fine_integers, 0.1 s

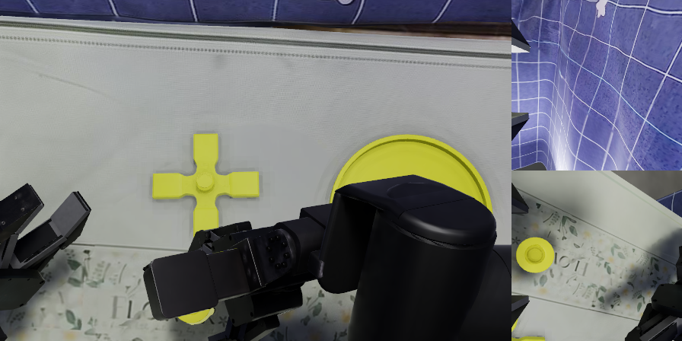R 213 73 112, -13 49 -86, 96 27 1, 78. L 293 215 192, 62 -68 39, -10 43 90, 58. Camera 155 26 840, 25 0 -97, -1 -100 0
21297,7304,11242,-16186,-21440,-4558,7834,29297,21485,19245,10433,5505,4608,5818

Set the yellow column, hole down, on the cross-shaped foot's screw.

21163,7894,9561,-16194,-21434,-4465,7732,29307,21472,19264,10437,5522,4610,5912
